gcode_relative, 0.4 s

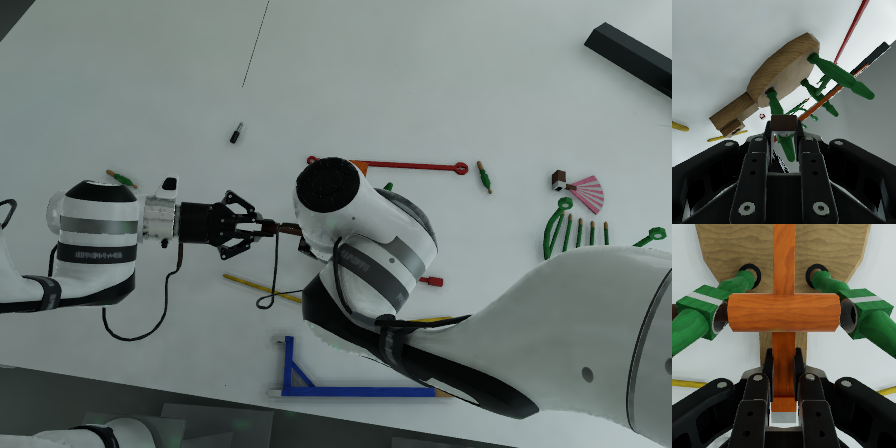R 393 36 92, 13 -2 -99, -7 -100 1, 17. L 438 182 104, 25 -89 -39, 79 -5 61, 22. Camera 140 8 756, 45 5 -89, 14 -99 1

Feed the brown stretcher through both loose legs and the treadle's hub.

T1 G91 G1 X0.0 Y0.0 Z0.0 A0.0 B0.0 C0.0 S0.0
T2 G91 G1 X-0.7 Y-9.8 Z-0.1 A0.0 B0.0 C0.0 S0.3
